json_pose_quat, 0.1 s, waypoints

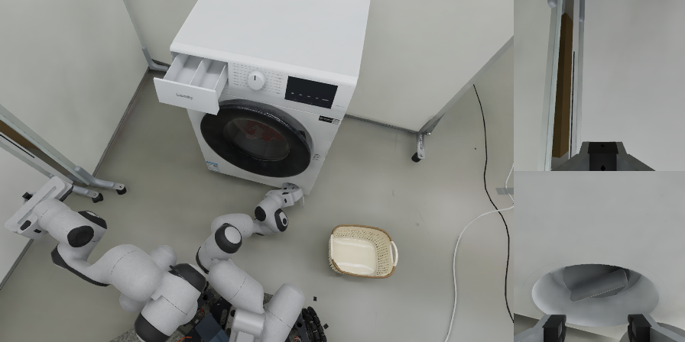R 610 -182 99, 79 -37 -49, 1 -79 61, 45. L 121 647 615, 25 96 -13, -97 25 0, 0. Camera 12 -168 1444, 44 12 -89, 27 -96 0
{"right": {"position": [0.610, -0.182, 0.099], "rotation": [0.289, 0.852, 0.144, 0.412], "gripper": 0.045}, "left": {"position": [0.121, 0.647, 0.615], "rotation": [0.520, -0.461, 0.596, 0.402], "gripper": 0.000}}

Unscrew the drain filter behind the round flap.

{"right": {"position": [0.610, -0.183, 0.099], "rotation": [0.291, 0.851, 0.141, 0.414], "gripper": 0.046}, "left": {"position": [0.120, 0.647, 0.616], "rotation": [0.521, -0.461, 0.596, 0.402]}}
